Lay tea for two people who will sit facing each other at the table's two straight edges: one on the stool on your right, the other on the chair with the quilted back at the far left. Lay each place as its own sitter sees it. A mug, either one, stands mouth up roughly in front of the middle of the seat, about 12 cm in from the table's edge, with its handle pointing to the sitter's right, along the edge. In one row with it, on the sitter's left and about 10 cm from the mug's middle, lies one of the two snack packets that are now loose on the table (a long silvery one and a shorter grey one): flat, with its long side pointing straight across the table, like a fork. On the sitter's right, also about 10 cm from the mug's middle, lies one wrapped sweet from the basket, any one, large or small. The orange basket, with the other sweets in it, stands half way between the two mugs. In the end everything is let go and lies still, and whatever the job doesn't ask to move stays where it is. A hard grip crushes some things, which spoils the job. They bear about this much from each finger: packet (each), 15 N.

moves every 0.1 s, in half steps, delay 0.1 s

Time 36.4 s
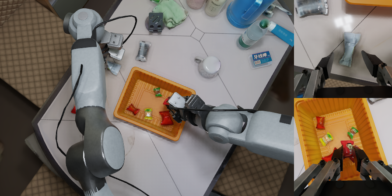C582 R527753282463589527558499582021e633643238 L470760323506600497479498402057e473660240

R580500509500484500500e542466469 L523476508500464492500
R575500506498482500500e530456468 L525480508500464490500
R580498511500482498500 L527482508500464490500
R581498515500484500500 L527486507502464492500
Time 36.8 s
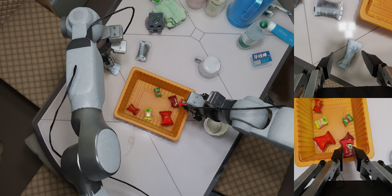C582 R543753282460589520543499590021e643637231 L475756325514599499510498401057e471657238

R577498512500484500500e529476472 L529488507502464492500
R577498512500484500500e523474473 L532490504502464490500
R579498513502484499500 L532492506504464491500
R581500515502484500500 L532494504504464491500
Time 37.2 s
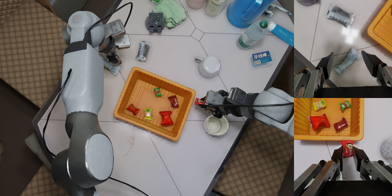C582 R558753283457589514530499595021e649634227 L480754326519598506537499407057e467652235

R575500512500484500500 L534496502502466492500
R577504512500484500500 L534498502504464493500
R575510512500484500500 L534498504506464493500
R573524513500484500500 L535498500504466491500
